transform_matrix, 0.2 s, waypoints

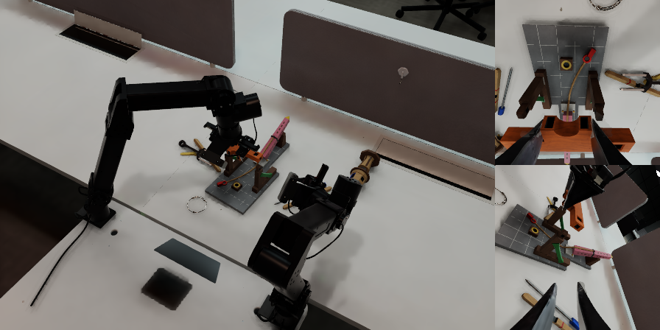R 277 -174 151, 41 85 -31, 70 -8 71, 21. L 297 23 149, 17 -2 -99, 9 100 0, 48. Camera -491 -472 1125, 58 33 -74, 50 -86 0
right matrix: -0.579 0.702 0.415 0.277 0.514 -0.080 0.854 -0.174 0.632 0.708 -0.314 0.151; gripper: 0.021
left matrix: -0.982 0.085 0.167 0.297 0.084 0.996 -0.015 0.023 -0.168 -0.001 -0.986 0.149; gripper: 0.048

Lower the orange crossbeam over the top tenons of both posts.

right matrix: -0.580 0.701 0.415 0.277 0.514 -0.080 0.854 -0.174 0.632 0.709 -0.314 0.151; gripper: 0.022
left matrix: -0.981 0.099 0.167 0.293 0.099 0.995 -0.010 0.016 -0.167 0.007 -0.986 0.144; gripper: 0.003
